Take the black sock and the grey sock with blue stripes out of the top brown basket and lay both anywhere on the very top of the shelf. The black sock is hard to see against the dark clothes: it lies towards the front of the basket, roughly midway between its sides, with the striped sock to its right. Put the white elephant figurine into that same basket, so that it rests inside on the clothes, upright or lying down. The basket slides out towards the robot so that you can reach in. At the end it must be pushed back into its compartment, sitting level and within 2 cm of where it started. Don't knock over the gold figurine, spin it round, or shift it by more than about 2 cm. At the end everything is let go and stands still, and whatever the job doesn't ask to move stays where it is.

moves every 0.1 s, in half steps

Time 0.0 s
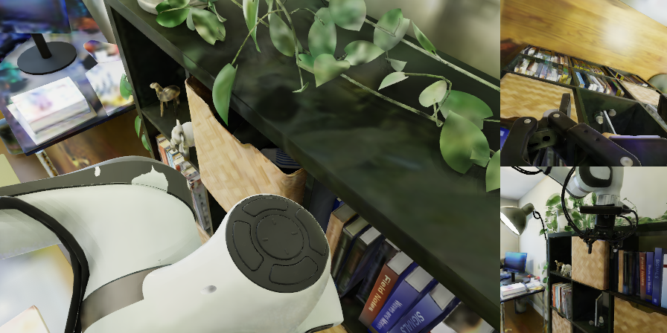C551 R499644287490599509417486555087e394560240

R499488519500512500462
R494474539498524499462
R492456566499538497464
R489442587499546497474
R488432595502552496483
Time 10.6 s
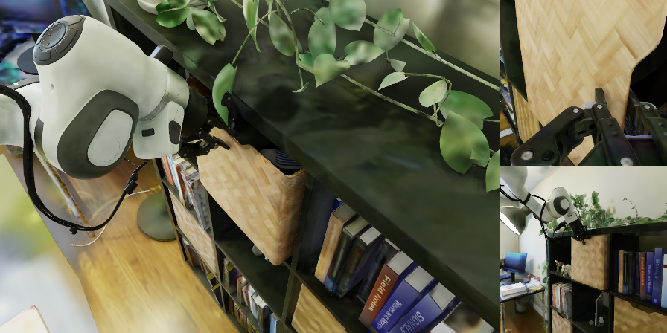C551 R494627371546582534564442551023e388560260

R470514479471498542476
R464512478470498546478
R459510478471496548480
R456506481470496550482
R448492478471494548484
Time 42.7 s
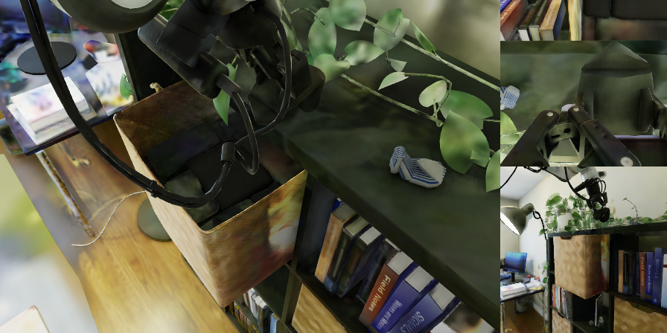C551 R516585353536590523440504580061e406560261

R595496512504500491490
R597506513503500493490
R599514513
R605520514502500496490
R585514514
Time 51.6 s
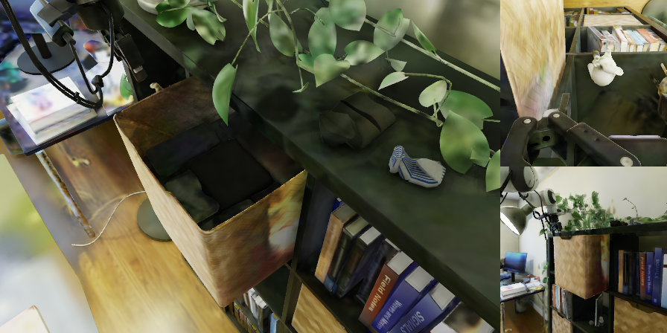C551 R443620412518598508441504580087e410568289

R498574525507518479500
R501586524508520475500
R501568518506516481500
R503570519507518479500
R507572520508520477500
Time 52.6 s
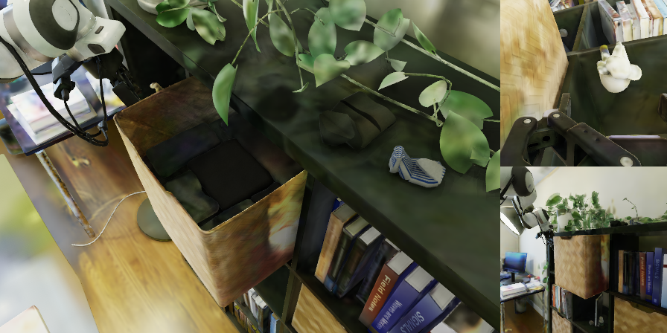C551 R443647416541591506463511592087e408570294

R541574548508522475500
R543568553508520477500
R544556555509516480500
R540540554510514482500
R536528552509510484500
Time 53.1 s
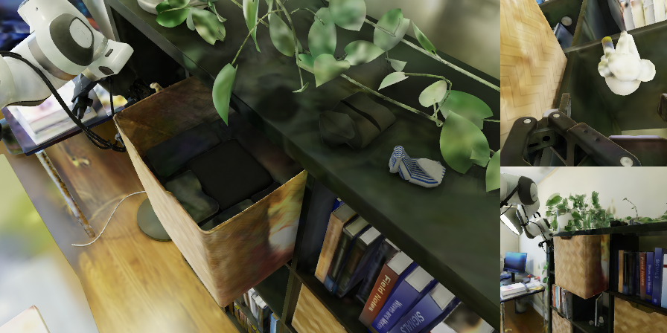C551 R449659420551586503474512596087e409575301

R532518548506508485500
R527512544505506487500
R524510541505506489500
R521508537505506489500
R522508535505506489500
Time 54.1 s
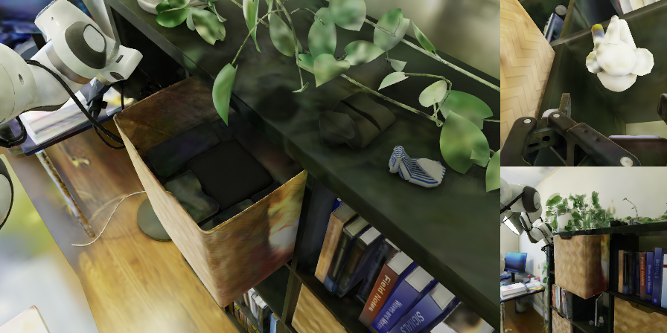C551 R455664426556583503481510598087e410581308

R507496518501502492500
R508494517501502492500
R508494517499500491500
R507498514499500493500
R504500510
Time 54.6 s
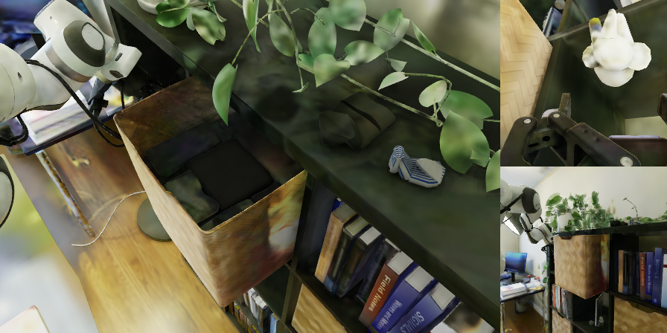C551 R456663428558581503482510598087e410582309

R501502507
hold
hold
R502498496
R502498496
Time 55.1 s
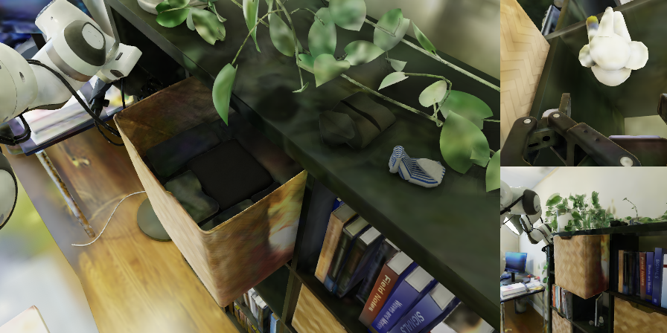C551 R456664429559580502482510598087e409583311

R500498496
R500498496
R499498497
R499498497
R499498497
R499498497
R499498497
R499498497
R499498497
R499498497
R499498497
hold
hold
R500500496
R500502496
R500502496
R500502496
R499502497
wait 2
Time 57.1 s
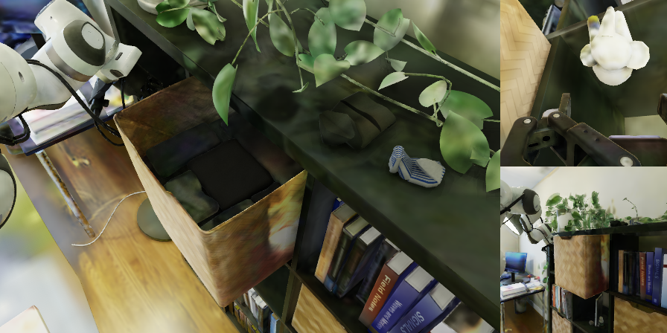C551 R456664428559580502482511598087e409583310

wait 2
R508518508
R513536514
R520546519
R524554525
R529556530
R533556529
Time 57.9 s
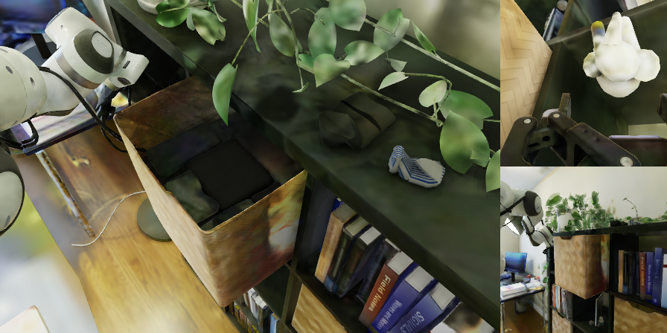C551 R458669428559581501483512598087e411584311

R533550529
R531542528
R527536529505500498500
R521526528505500498500
R518522529505500498500
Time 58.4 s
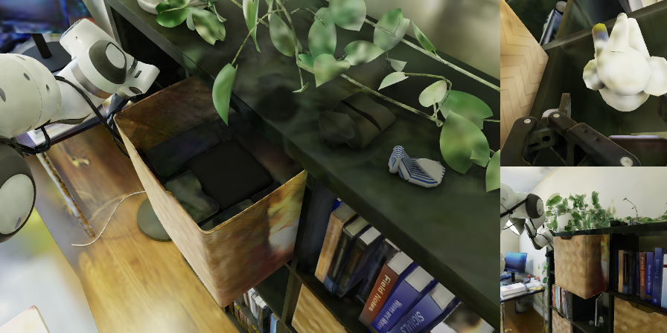C551 R462676428558582500483512598087e412587313

R518520529506500496500
R520522530506500496500
R522524531506500496500
R520526530505500498500
R518522529505500498500
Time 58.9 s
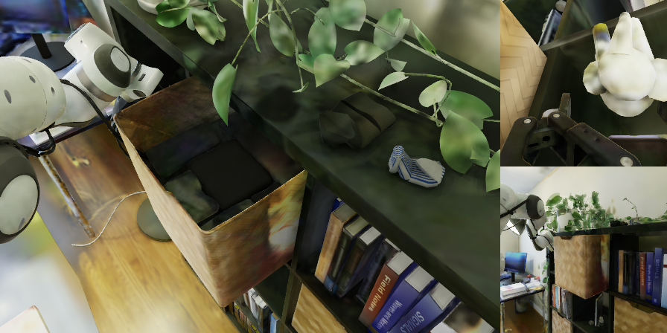C551 R464678428558582500483512598087e413588314

R515516530506500496500
R511512531506500496460
R509510530506500496460
R509510530506500496460
R510510528506500496460
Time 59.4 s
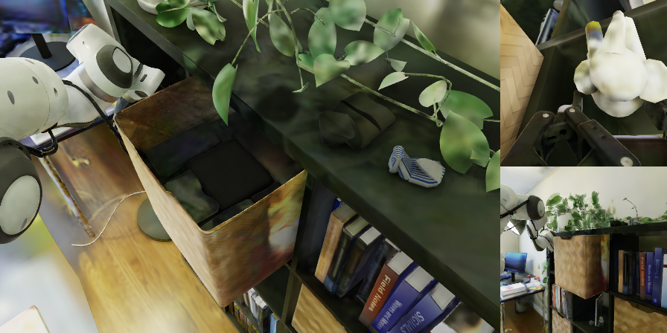C551 R465678429558581501482511598062e413588314

R508512523505500498460
R506510516503500497460
R500510511503502499460
R497510507502502501460
R496510505502500501460
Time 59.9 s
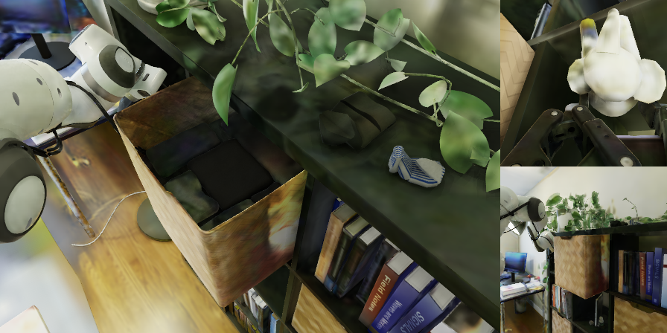C551 R466679431559580502482510598055e414590316

R497510503
R495510502
R495510502
R495510502
R495510502
R495510502
R495510502
R495510502
R495510502
R495510502
R495510502
R495510502
R496498500
R496488500
R498476499
R499466497
R499466497
R497468497
R497472492
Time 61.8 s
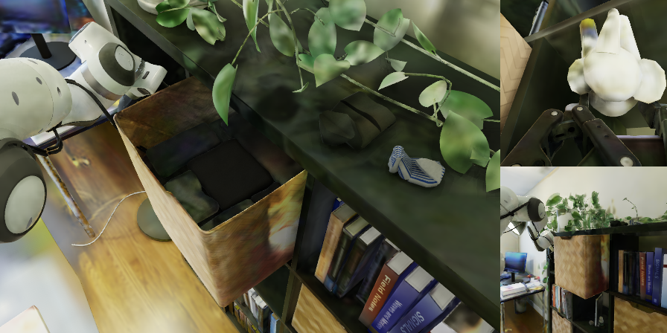C551 R467677432560580503482509598055e414590316

R495476491
R496476490
R496476490
R496478490
R494482489
R497486488
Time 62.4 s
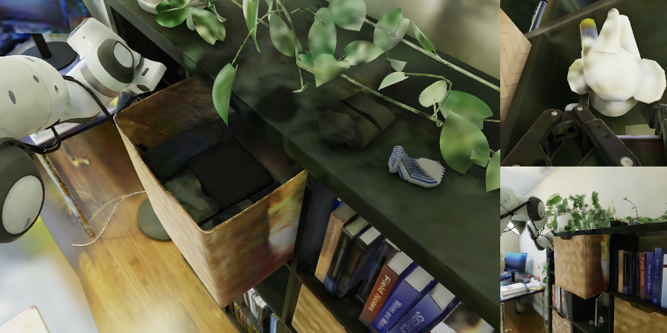C551 R466675432559581504482508598055e413589315

R497494488
R498500490
R497504492
R498506495
R500504496
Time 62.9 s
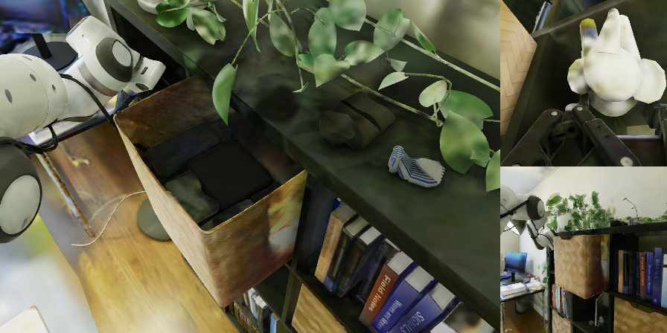C551 R466674431559581503482510598055e413588314

hold
hold
hold
hold
hold
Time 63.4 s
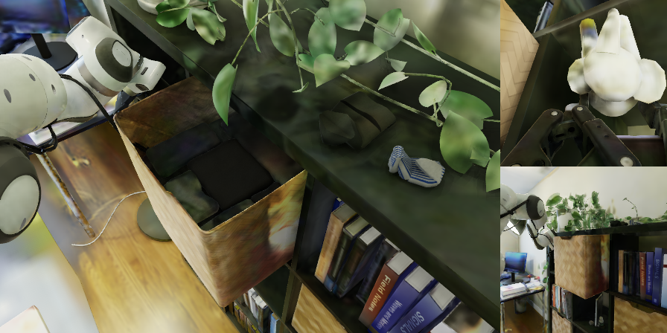C551 R466674431559581503482510598055e413588314

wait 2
R472494495
R445486486
R421476477
R408470470
R418470468
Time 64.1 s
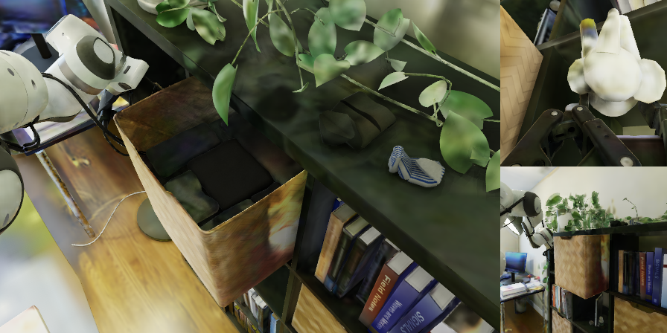C551 R456672429559581504481510598055e409584312

R418458463
R417448460
R427416458
R437388458
R460362461
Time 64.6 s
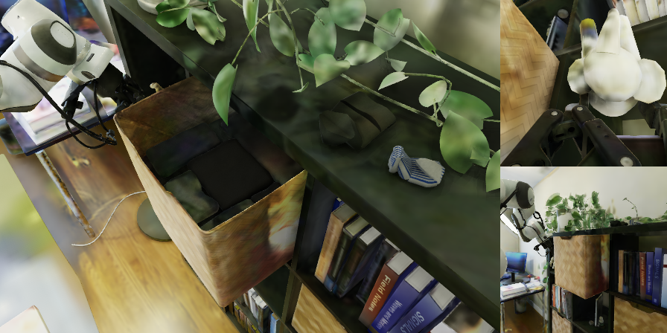C551 R442658423559580503482510598055e404577304

R479348467
R491344470
R497344477
R495346485
R494348489
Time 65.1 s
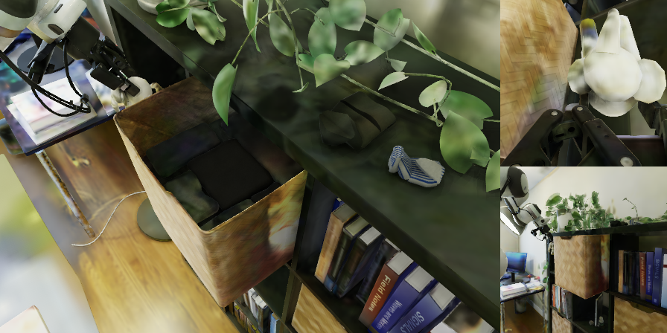C551 R441629416560580503483509598055e401570295

R494350493
R493350495
R506354485497496503490
R516358477497494503490
R533392464498490504490
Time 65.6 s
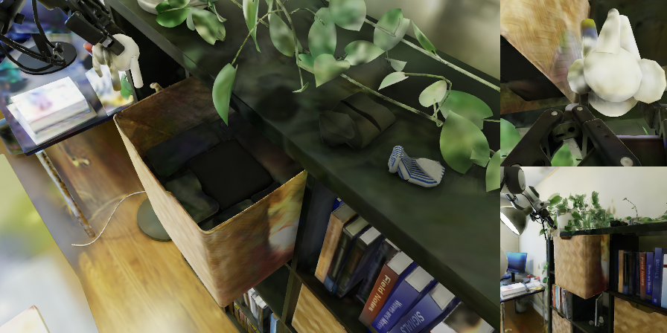C551 R442600411560580504481510598055e400568291

R545422454499488502490
R558446446499486502490
R548472457497488501490
R549488456500486500490
R553500453500484500490
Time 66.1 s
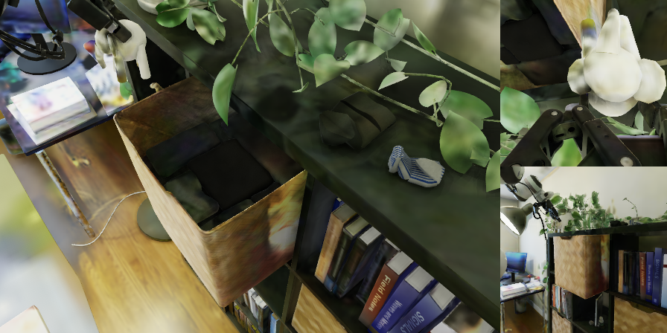C551 R449590402559581506476510597055e401564282

R561504443501480498490
R551504452503484499490
R551502446503484499490
R550502443503482499490
R556502439503480499490
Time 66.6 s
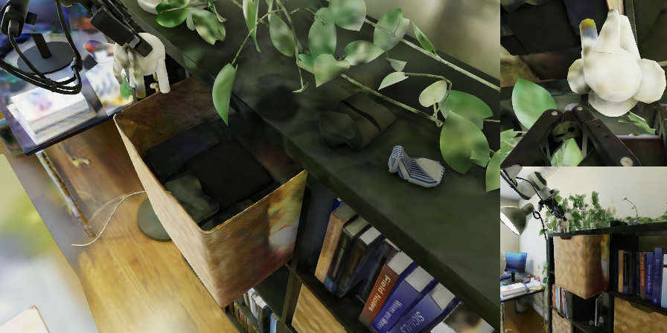C551 R461591390557581511468510594055e401560268

R546502452503482499490
R547500450502482496490
R550500449502480496490
R556500445502480496490
R547498457503482497490
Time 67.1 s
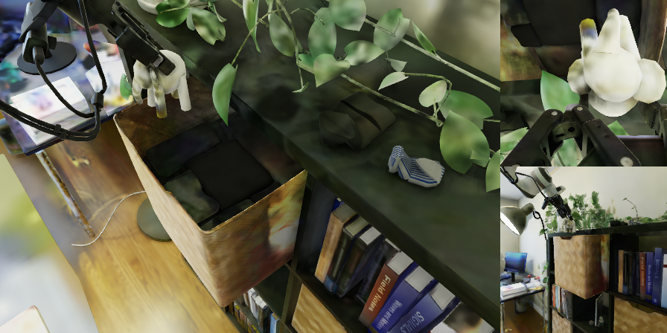C551 R470591380556581515460510591055e399559256

R545510456503484497490
R544524458503482497490
R547536455502482496490
R537526468502484496490
R525540482502488496490
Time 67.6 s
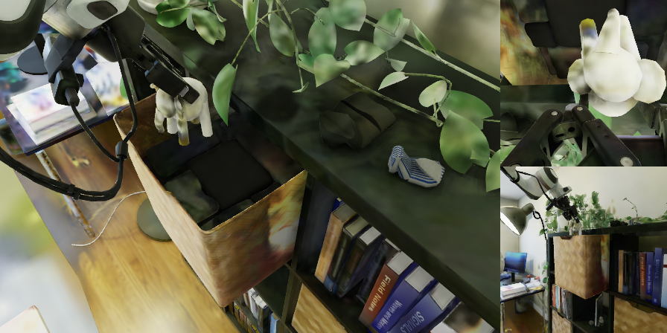C551 R479598368554582520453510588055e398559245

R512556497502490494490
R507572505502492494490
R508556508502494494490
R509550508502496494490
R511538509503498493490
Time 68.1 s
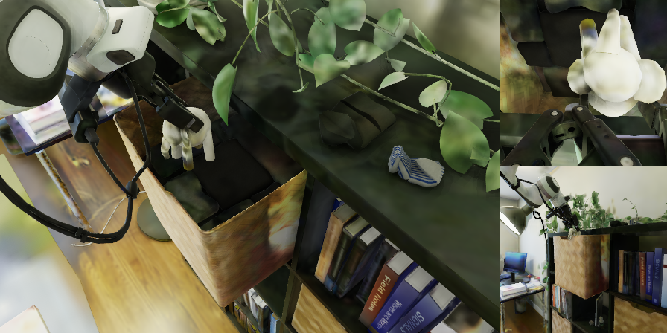C551 R479610367552583522450509586055e397560243

R511534511504500491490
R513518510502500490490
R515514511502500490490
R514508513502500490490
R516506513505500489490
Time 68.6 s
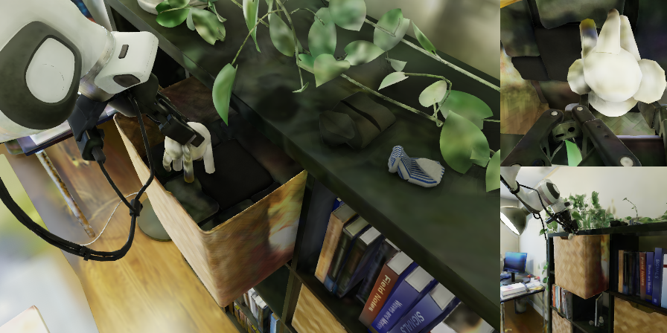C551 R478619367551583522449509586055e397560243

R516498513505500489490
R516496513502500490490
R516496513502500490490
R516496513502500490490
R518500514502500490490
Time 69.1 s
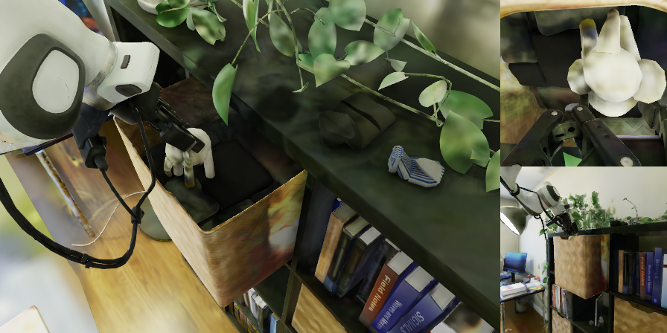C551 R478622366551583522449509586055e397560243

R518498514502500490490
R518494514502500490490
R518494514502502490490
R518494514502502490533
R518492514502500490533
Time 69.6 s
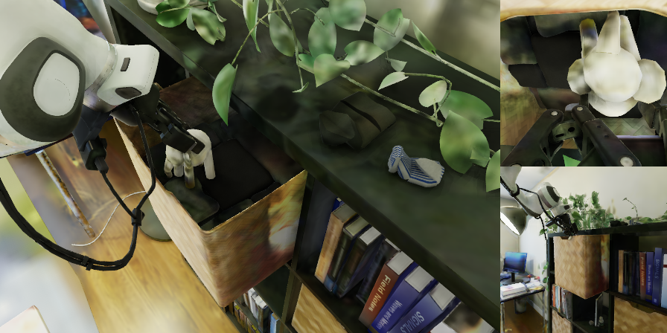C551 R478623367552583522449508586058e397560243

R518492514502500490533
R518492514502500490526
R512494514500500494517
R508498512500500496509
R504500510
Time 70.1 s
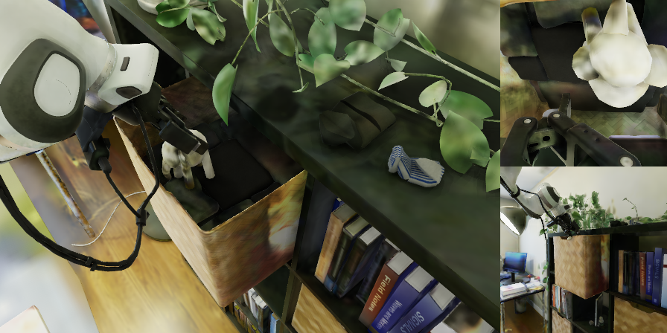C551 R480622367555580523449509586087e397560243

R505500509
R504498506
R504496506
R503496503
R501496503
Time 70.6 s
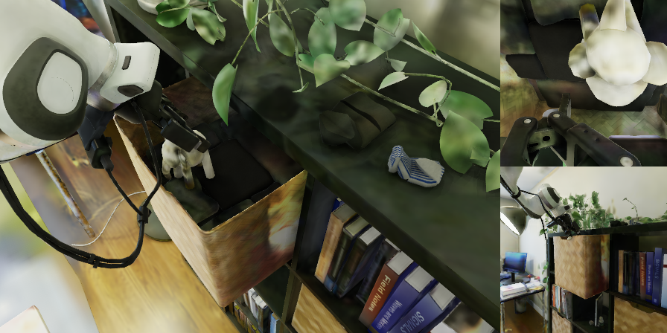C551 R481622368555580523450510586087e397559244

hold
hold
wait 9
R486476492
R474452489
R457430478
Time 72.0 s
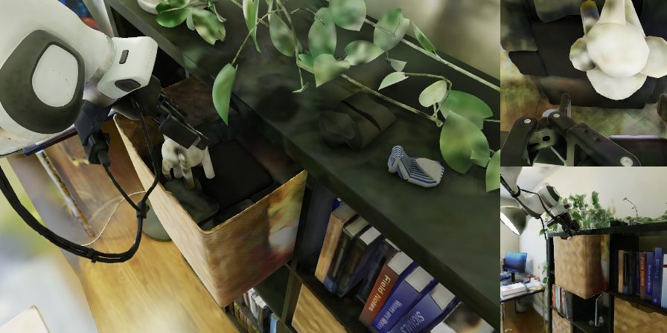C551 R480619368556580522450511586087e396560243

R443418465503496503500
R432440445503492508500
R428464428504488510500
R427490417503486512500
R442508432503486512500
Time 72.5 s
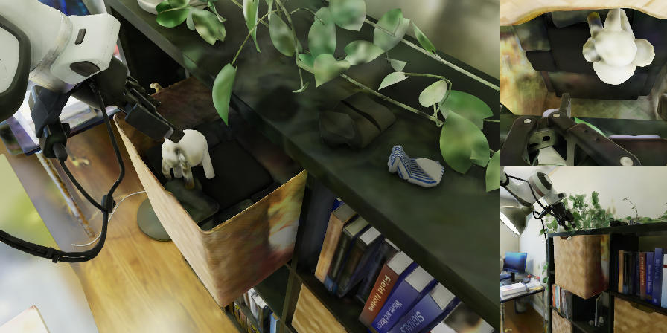C551 R472609361554581524449509586087e392561234

R441518429503486512500
R440522427505484513500
R434524420505482515500
R443522435505484513500
R447544441506484511472
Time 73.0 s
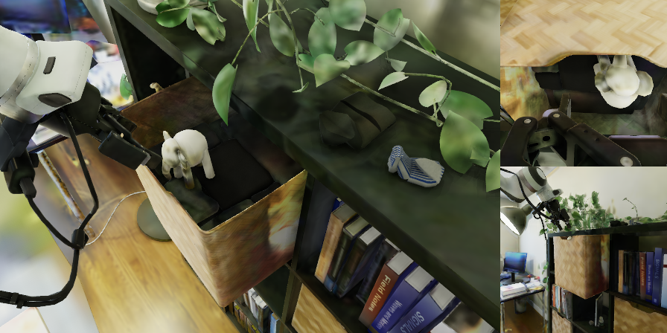C551 R463610349548583527444505582086e388567220

R451568447506484511472
R452586449506484511475
R464596467509486510484
R472602484509488508493
R482606497508490506500
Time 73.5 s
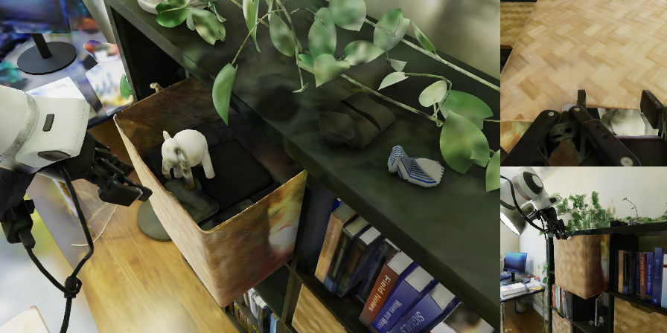C551 R458625342544585530440503580059e386572211

R487582499507492503500
R498580504506496502500
R510580507506498500500
R512564507507498499500
R527550518
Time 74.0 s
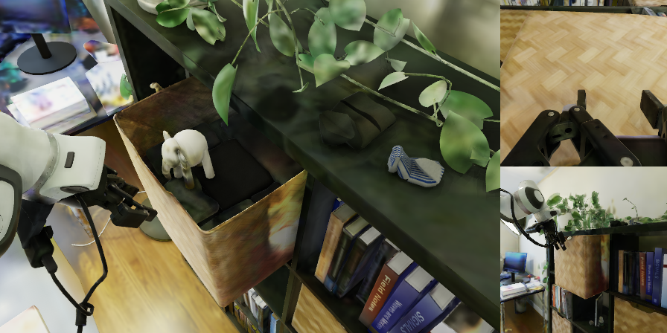C551 R458638342542585531438502579059e386571212

R540530530
R545516537
R547510537
R548504540
R548500540
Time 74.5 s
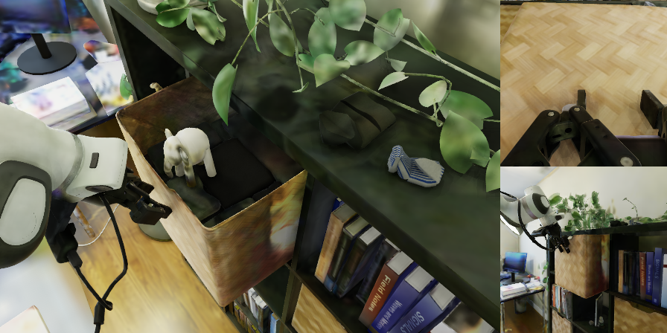C551 R463642347542585532438501579059e388567220

R557498546
R566498550
R575494558
R584494564
R589494568
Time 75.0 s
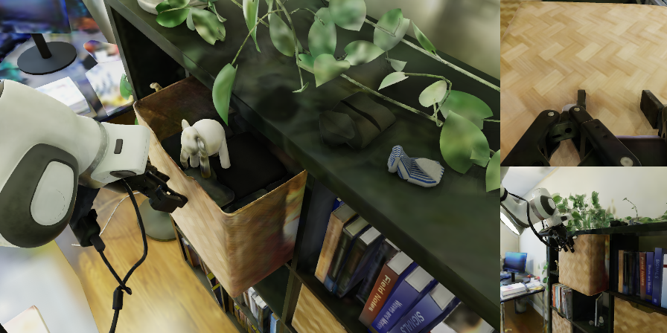C551 R469642352542585531439501579059e392563228

R593494572e553472596
R610492584
R611496586
R581494569e548484587
R586490573e549486590
